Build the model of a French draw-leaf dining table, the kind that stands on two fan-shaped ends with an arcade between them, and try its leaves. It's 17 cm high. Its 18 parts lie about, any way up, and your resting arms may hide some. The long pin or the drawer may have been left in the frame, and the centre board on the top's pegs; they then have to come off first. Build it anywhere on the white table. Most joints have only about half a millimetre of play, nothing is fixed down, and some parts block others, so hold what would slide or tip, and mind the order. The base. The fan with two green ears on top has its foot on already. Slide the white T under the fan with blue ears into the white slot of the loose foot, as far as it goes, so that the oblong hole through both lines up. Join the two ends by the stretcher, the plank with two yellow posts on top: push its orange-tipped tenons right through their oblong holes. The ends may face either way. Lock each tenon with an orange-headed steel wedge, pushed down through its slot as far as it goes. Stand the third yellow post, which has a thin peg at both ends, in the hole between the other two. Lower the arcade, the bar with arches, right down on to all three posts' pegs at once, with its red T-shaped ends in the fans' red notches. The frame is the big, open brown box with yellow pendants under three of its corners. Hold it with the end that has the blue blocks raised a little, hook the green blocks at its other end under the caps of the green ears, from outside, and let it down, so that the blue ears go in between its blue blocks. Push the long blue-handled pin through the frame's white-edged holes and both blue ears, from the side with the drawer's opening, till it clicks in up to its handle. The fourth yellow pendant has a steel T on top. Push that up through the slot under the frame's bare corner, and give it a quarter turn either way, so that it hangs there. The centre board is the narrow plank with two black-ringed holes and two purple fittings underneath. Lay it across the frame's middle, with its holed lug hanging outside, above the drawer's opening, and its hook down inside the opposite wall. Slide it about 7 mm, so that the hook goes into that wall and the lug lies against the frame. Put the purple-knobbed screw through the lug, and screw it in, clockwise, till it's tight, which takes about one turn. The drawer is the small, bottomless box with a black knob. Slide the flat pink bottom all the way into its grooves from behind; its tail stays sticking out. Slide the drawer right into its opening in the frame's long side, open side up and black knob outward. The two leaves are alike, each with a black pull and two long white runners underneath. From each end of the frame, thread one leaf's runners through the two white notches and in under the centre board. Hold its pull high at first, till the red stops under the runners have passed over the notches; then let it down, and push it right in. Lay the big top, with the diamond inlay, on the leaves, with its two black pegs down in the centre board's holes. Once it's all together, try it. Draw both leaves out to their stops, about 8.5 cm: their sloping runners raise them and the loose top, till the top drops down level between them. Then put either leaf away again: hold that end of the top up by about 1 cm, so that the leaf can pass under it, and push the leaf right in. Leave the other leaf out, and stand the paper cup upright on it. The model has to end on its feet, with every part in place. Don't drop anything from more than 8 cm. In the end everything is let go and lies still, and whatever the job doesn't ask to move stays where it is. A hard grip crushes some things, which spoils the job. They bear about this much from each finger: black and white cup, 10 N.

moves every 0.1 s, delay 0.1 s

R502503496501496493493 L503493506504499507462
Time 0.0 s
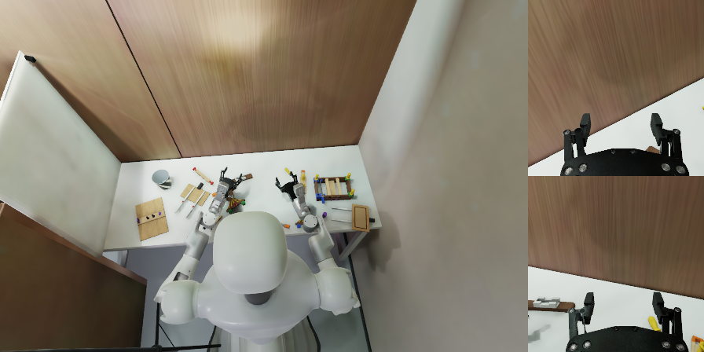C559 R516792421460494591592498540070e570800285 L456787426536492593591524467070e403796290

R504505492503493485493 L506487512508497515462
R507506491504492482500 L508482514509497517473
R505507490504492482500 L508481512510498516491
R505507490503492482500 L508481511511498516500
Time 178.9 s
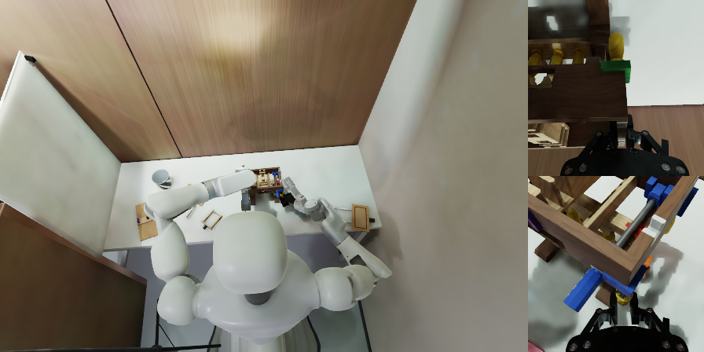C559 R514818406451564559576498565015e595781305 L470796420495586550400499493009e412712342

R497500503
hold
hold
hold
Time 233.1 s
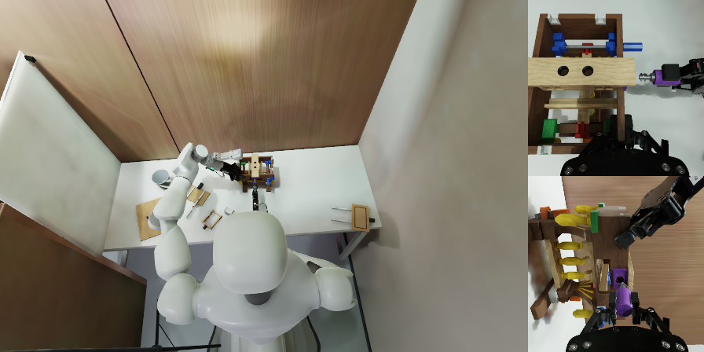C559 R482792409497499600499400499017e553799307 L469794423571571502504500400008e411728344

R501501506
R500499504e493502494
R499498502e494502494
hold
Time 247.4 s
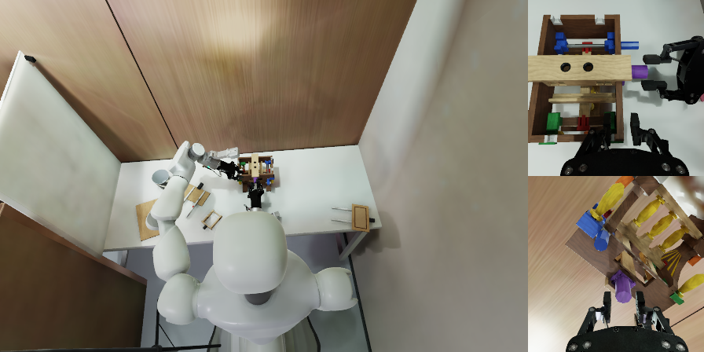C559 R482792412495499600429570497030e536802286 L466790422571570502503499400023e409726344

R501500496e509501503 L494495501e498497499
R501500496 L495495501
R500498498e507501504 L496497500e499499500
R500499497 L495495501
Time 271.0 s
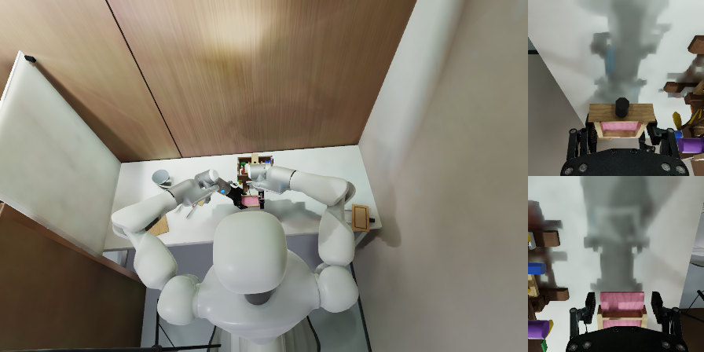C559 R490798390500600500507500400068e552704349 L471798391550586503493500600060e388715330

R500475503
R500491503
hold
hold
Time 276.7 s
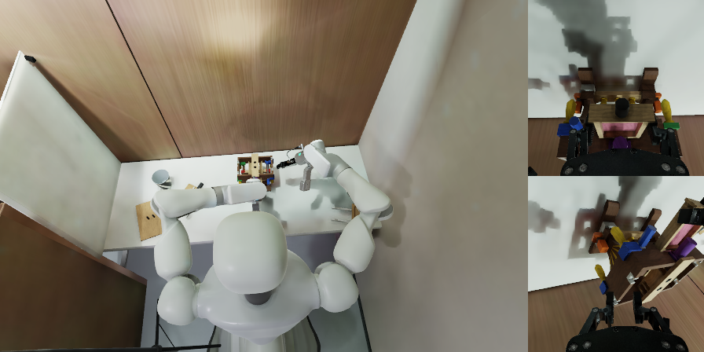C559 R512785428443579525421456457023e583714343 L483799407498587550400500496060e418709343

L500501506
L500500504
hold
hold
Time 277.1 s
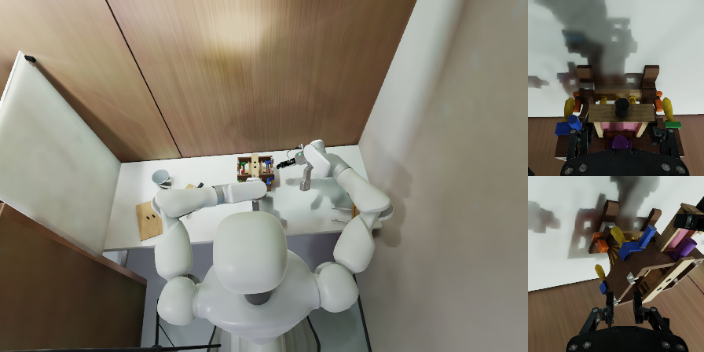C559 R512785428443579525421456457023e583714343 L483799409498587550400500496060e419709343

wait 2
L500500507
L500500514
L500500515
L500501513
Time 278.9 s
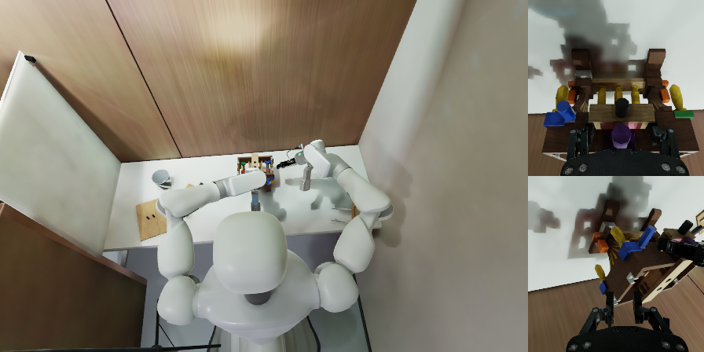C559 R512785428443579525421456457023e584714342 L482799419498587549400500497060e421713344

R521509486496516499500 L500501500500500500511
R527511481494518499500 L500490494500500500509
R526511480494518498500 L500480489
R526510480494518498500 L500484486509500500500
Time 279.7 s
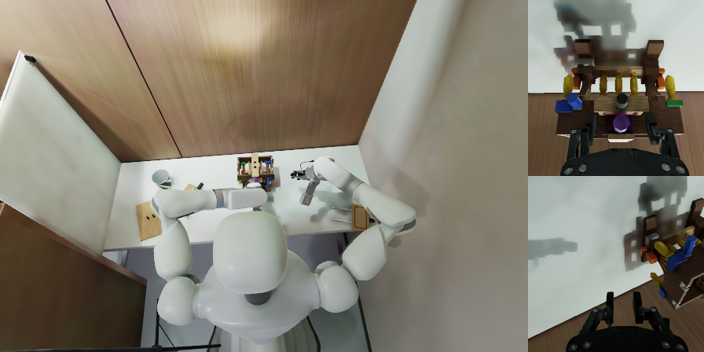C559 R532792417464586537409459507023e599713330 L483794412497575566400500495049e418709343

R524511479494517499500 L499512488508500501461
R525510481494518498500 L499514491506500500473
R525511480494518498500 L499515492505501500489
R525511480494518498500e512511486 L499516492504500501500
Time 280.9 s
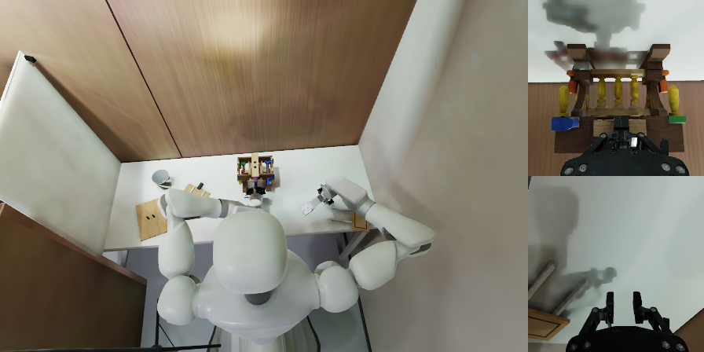C559 R564805395501596529446477581023e611721316 L482802414497562579400500496000e422715345

R525511480494518498500 L500501504
R525512480494518498500 L501501502e496507501
R525512480494518498500 L501501503e496508501
R525512479494519498500 L498501502
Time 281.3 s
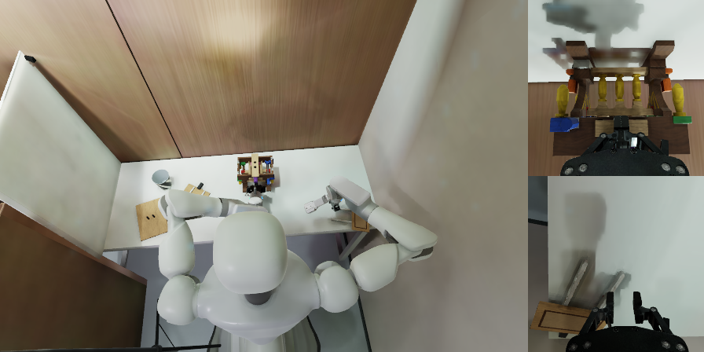C559 R575809388511597519469485594023e612722314 L483802416497562578400500496000e422716345

R525512479494519499500 L498500502
R523512481494517499500 L498500501
R520510484495514499500
R516508486496511499500
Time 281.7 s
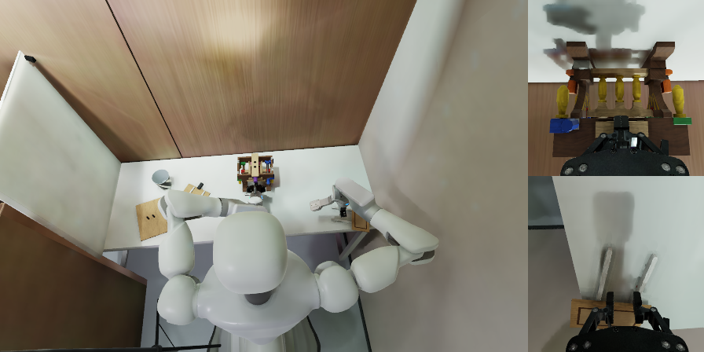C559 R585814381517598508494493600023e613724312 L483802416497562578400500496000e421717345

R509505491497506499500
R507504493497505500500
R508505493497506500500
R509505492498506499500
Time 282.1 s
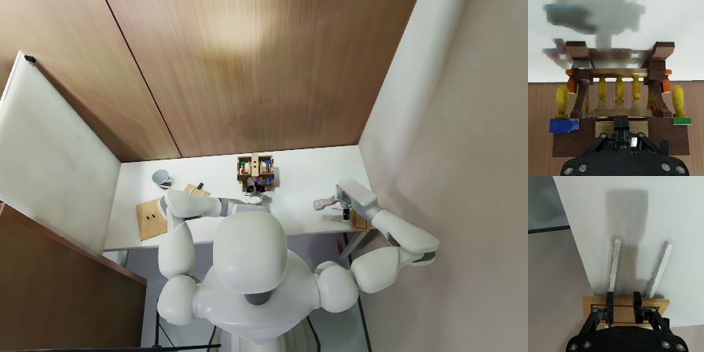C559 R589815378519598503504496600023e613724311 L482802416497562578400500496000e421717345

R507504492498505499500
R506504494498504500500
R506504494498504500500
R506504493498505500500
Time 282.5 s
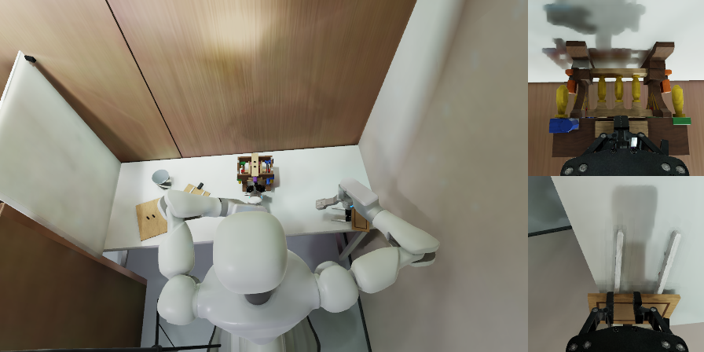C559 R592816376520598500511498599023e614725311 L482802417497562578400500496000e421717345

R505503494498504500500
R503502496
R501502497
R501502497
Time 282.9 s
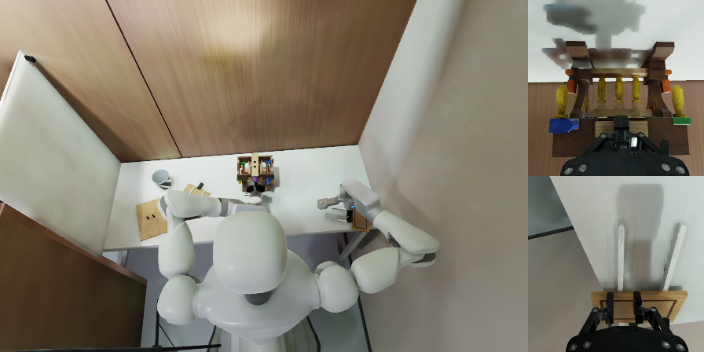C559 R594817375520598497515499599023e614725311 L482802417497562578400500496000e421717345

R501502497
R500501498
R500501498
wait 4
R503512500 L500493492
R505523500 L500487485
R505523499 L503483481
R503518499 L503483481
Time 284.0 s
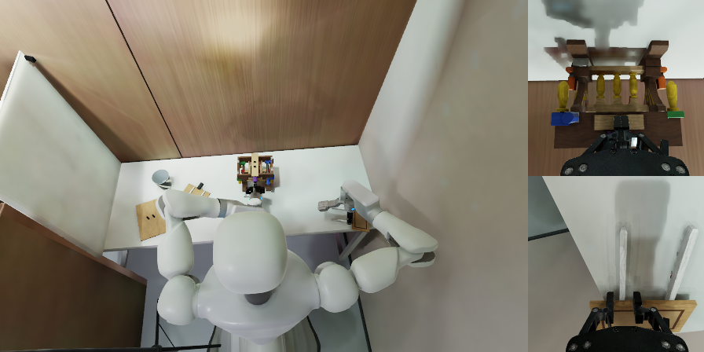C559 R595823375520598497516500599023e614726311 L482800413496562578400500495000e420715344

R502511500 L502490488
R501505500 L502496496
R500502501501500499477 Le504494499
R500501501501500500477 Le504494499
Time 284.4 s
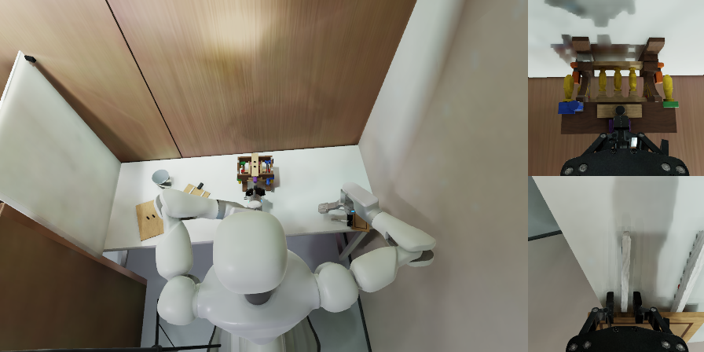C559 R596827374520598497516500599017e613727312 L482797409496562578400500495000e419712344

R499500501500499500488 L502498500
R499500501500500500494 L502500499
R500500501500500500494 L502500499
R500500501500500500494
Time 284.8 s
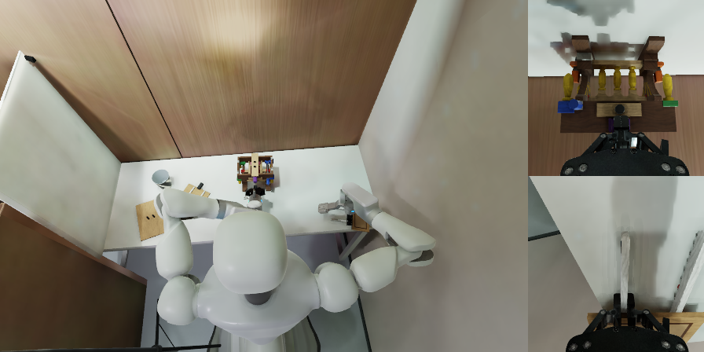C559 R596827374520598497516500599007e613727312 L482796409496562579400500495000e420711343

R500497501
R500494500
R500488501e503502494
R500485501
R499486502
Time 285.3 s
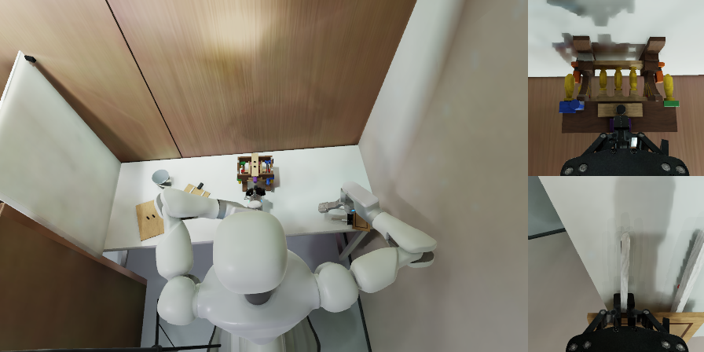C559 R596824374520598497516500599007e614727311 L483796409497562578400500496000e420711343

R500488502 Le504495499
R500489503 Le504494499
R500491502
R500491502
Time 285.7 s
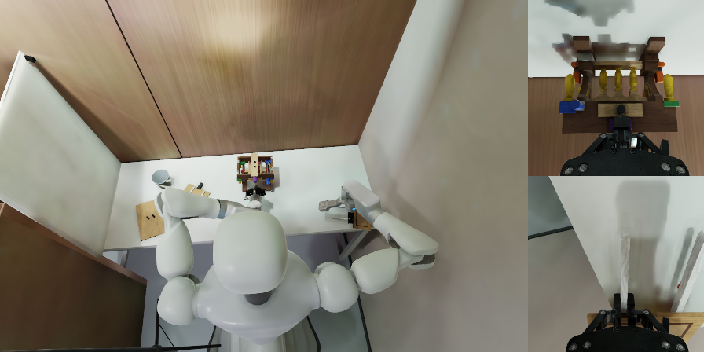C559 R596821374520598496516500599007e614727310 L483796409497562578400500496000e421709343

R501491502
R500492502
R500495502
R500497501
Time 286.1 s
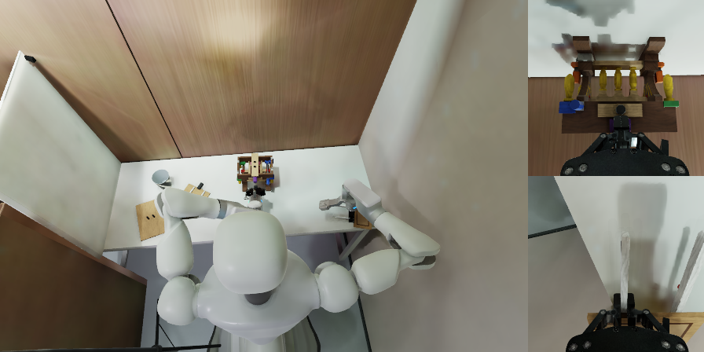C559 R596818374520598497516500599007e614727309 L482796409497562578400500496000e421709343

R501498501
R500498501
R500498502
R500498502
R501498501
hold
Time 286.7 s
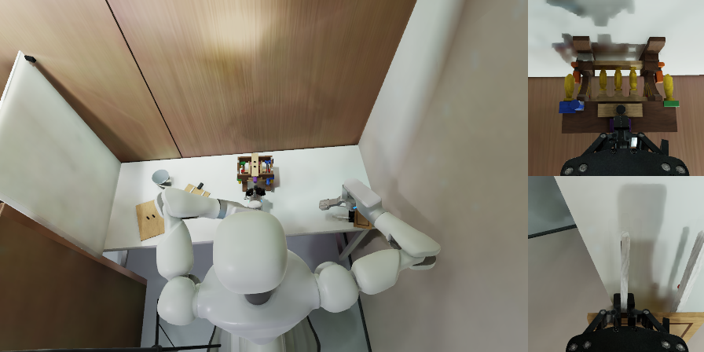C559 R596817374520598497516500599007e615727309 L483796409497562578400500496000e421709343

hold
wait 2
R492484503502497499494 L497489497500506494523
R484468505504494499494 L494479494500512488523
R475473511507489499494 L487473495500513487518
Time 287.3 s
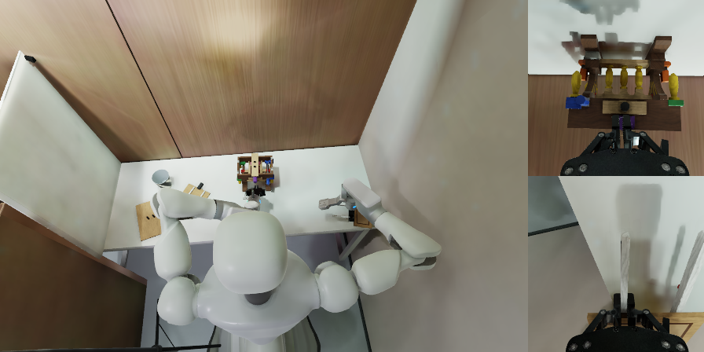C559 R595815374521598498515499599007e615726309 L483795408502562578400504500004e418708342

R472486513510485498494 L487473494500513487505
R470492512511483497494 L487473494500513487500
R469492512511483497494 L488474494500513487500
R469492512510484497494 L488474494500513486500
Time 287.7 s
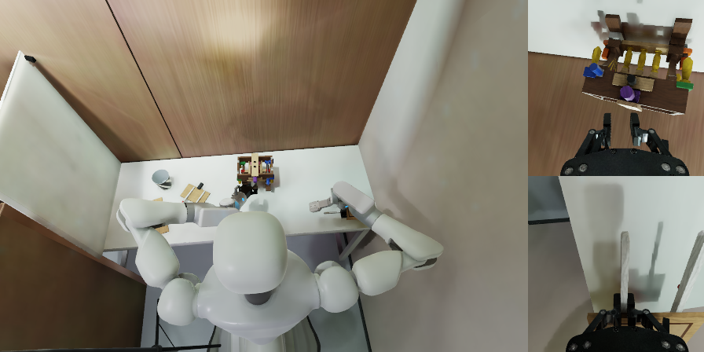C559 R583806379522596517492484598007e615725307 L480783405534557574406525524023e393705330

R468492512510484497494 L487474495500513486500e454515466
R468491513511483497494 L486474495500512487500e460518467
R468492512510483497494 L487474495499512486500
R469493511510483497494 L488476497500511488500
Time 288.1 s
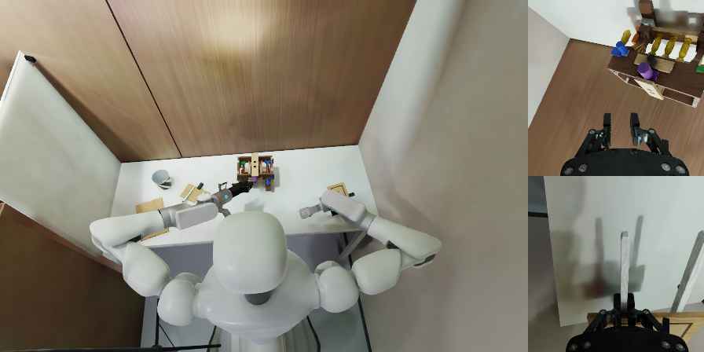C559 R570803385519591537468470590007e614724309 L477772401560548564420543543023e376710316

R469494510510483497494 L487478499501509489500
R469494509509483497494 L490483499500507492500
R468494510509483497494 L491489500500505494500
R468494510510483497494 L495494501500503497500
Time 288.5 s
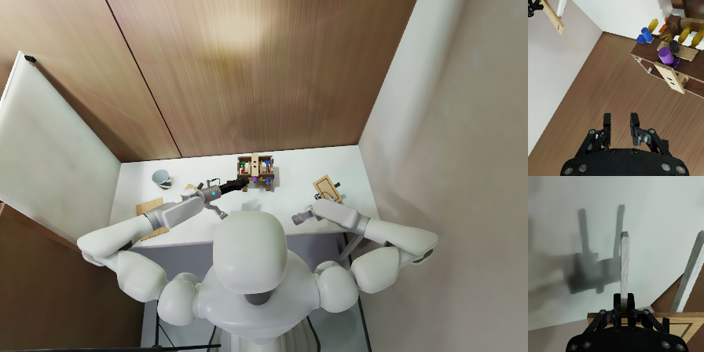C559 R557799390512583555447458574007e613723311 L474764399575537555434553553023e370713309

R468495510510483497494 L495499502
R469495509509483497494e498506507 L498501501
R469494509509483497494e498508507 L498500501
R468494510510484498494 L498500501
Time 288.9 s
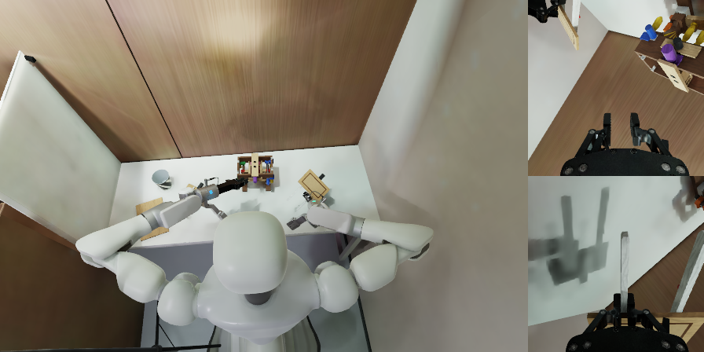C559 R544795394499573568429451551007e612723315 L473763399576536554436554554023e370713308

R468494510510484497494 L499500501
R468495509509483497494
R469495510509483497494
R470494511510484497494
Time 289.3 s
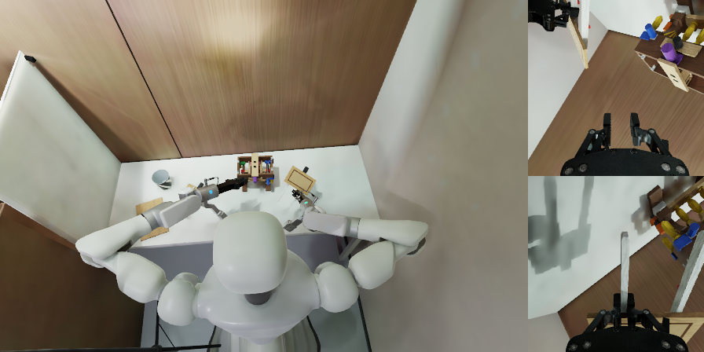C559 R531791399484562577418448525007e610724318 L473763399576536554436554554023e370713308

R469495510510484497494e496507509
R469495509510483497494e496509508
R470495510510484497494
R470494511510484497494
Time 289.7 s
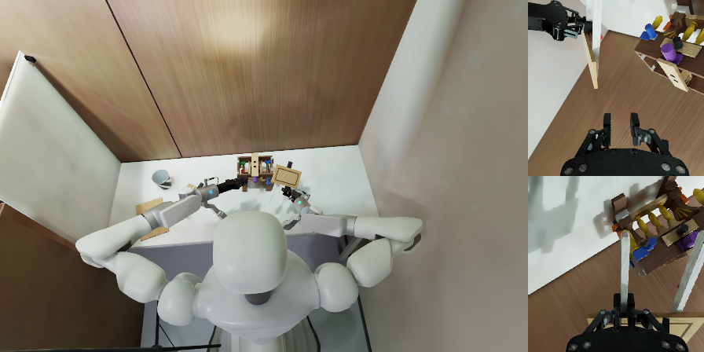C559 R518788403467550580414450496007e608726322 L473763399576536554436555554023e370713308

R469495510509483497494
R471495510509484497494
R474495509508487497494
R482498506506491498494e495505508
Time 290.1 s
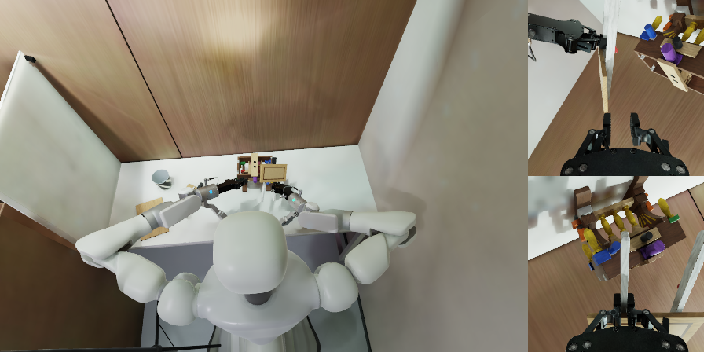C559 R505784407450540577416455469007e604725326 L473763399576536554436555554023e370713308

R485499504505492499494e496506505
R486499504504493499494
R487498504503493498494
R489499503503494499494
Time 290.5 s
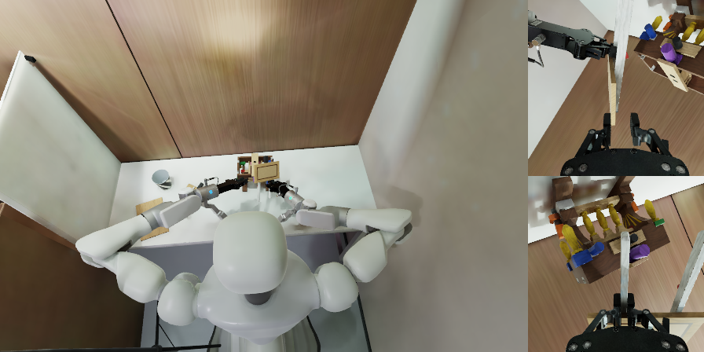C559 R499783409442536573420460456007e602726329 L473763399576536554436555554023e370713308

R494498502502497500494
R494500501501497500494
R493500501502496499494
R493499502503496499494
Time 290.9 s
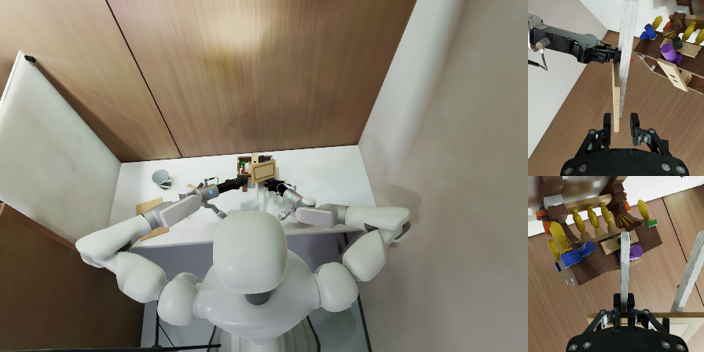C559 R496782410438533571422462450007e601726331 L473763399576536554436555554023e370713308

R492500501502496499494
R493501501501497500494
R496502500
R499502499
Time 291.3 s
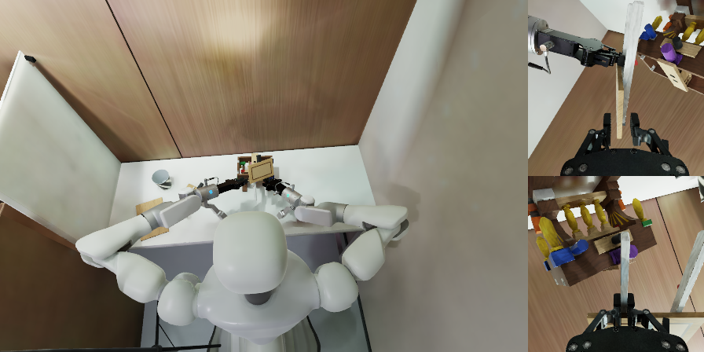C559 R493782411436532570424464446007e600726332 L473763399576536554436555554023e370713308

hold
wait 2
L505502504
L509504508501500500500
L511504507
